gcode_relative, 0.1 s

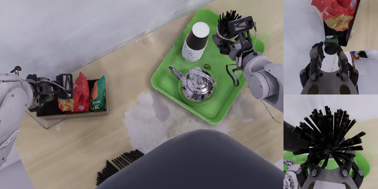R 441 -473 108, 89 -10 -45, -16 -98 -10, 76. L 539 134 172, 24 -18 -95, -86 42 -29, 41. Camera 183 -3 1096, 21 -12 -97, -50 -86 0

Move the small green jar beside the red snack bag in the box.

T1 G91 G1 X2.4 Y-0.8 Z0.0 A0.0 B0.0 C0.0 S69.2
T2 G91 G1 X0.0 Y1.4 Z-1.4 A0.4 B0.5 C0.2 S35.0
